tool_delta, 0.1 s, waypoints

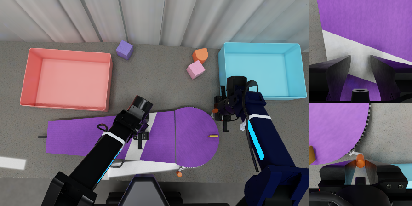R 281 800 110, -2 100 2, 1 -2 100, 19. L -6 807 44, 25 97 -1, 0 0 -100, 31. Camera 897, 3 98 17, 100 -3 0

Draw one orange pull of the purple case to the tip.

R471463502501497499481 L498499511502500501501
